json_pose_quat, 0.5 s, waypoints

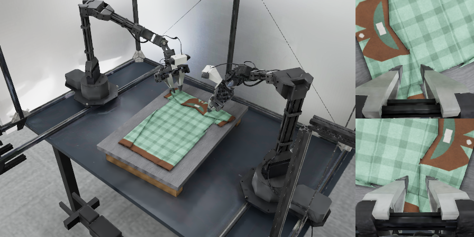R 139 -100 142, -15 47 -87, 96 29 -1, 25. L 141 82 153, -16 -46 -87, -94 33 0, 26. Camera -827 -729 989, 60 50 -62, 64 -77 0
{"right": {"position": [0.139, -0.100, 0.142], "rotation": [0.207, -0.576, -0.777, -0.146], "gripper": 0.025}, "left": {"position": [0.141, 0.082, 0.153], "rotation": [0.205, 0.560, -0.788, 0.148], "gripper": 0.026}}

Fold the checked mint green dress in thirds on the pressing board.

{"right": {"position": [0.149, -0.097, 0.108], "rotation": [0.201, -0.603, -0.757, -0.154]}, "left": {"position": [0.150, 0.078, 0.110], "rotation": [0.201, 0.567, -0.785, 0.146]}}
